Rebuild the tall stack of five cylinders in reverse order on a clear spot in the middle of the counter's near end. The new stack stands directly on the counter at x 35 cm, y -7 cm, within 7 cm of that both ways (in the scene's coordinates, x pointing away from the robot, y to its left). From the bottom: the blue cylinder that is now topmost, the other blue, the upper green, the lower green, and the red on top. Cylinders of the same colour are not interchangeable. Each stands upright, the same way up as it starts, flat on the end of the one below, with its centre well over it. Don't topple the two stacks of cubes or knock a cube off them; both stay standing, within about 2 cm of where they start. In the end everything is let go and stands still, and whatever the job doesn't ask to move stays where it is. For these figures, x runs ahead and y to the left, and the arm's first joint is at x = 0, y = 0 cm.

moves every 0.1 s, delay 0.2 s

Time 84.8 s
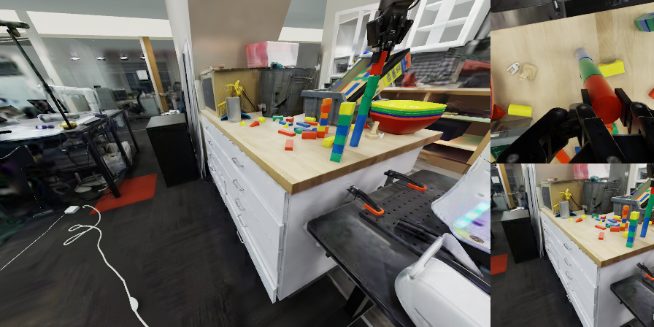C528 R603498389500600500403499474030e642422275

R500503501500501499537
R500502501500501499537
R500502501500501500537
R499501501500501500529
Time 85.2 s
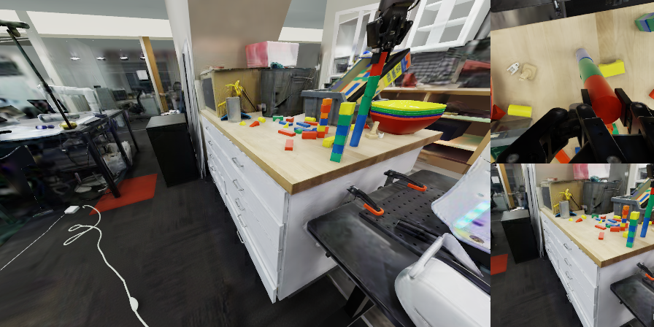C528 R603499389500600500403500474034e642422275

R499502501500501500520
R499501501500501500511
R500501500
hold
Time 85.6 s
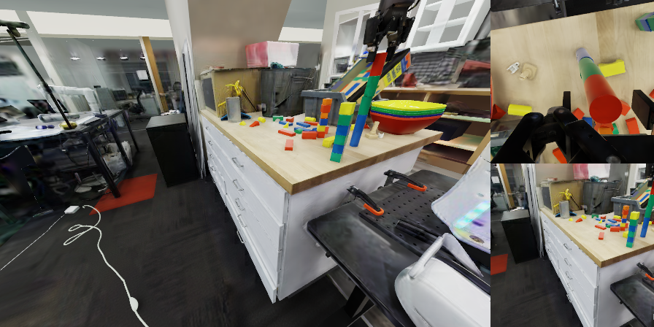C528 R603499389500600500403500474065e642422275

hold
R500496500500501500521
R500491500500501500521
R500478500500500500519
